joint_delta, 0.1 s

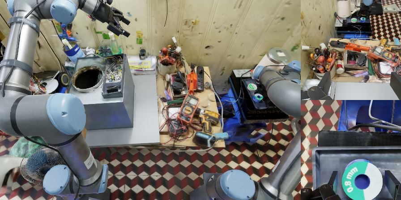R joints -115 -130 -82 -64 100 -122, 578 -744 4, -3 21 -98, 100 10 -1, 71. L joints -85 -105 -60 -105 40 89, 611 93 507, 7 -77 -64, -100 -8 -1, 87. Camera -108 -33 999, 55 3 -84, 3 -100 -1

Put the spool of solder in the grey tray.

R500513507481500500499 L500500500500500500501
